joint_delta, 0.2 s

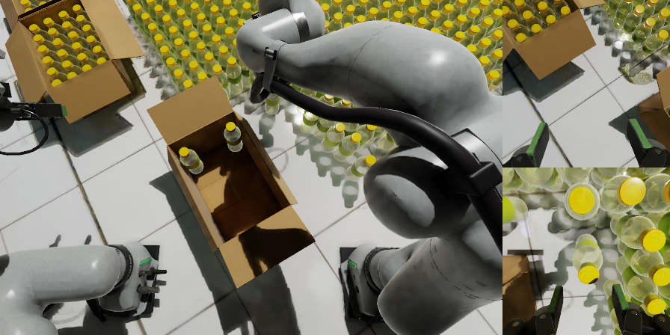R joints 42 21 -15 -103 6 123 -4, 565 -82 214, 0 0 -100, 51 -86 0, 60. L joints 5 -63 7 -161 2 127 10, 349 446 403, 48 1 -88, 1 -100 0, 91. Camera 59 -45 929, 28 4 -96, 1 -100 -4

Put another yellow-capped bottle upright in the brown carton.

R497512500511503498502500
